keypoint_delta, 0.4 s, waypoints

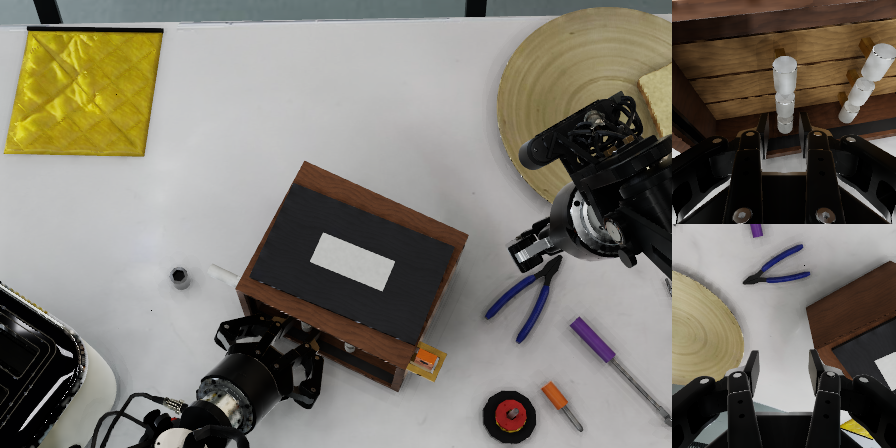R 210 959 328, -13 96 23, -86 0 -51, 47. L -39 1149 275, 47 59 65, 81 1 -59, 29. Camera 1175, 0 94 33, 100 0 0

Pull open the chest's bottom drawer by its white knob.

R500500500503500503497500497 L502498502493501503504502494
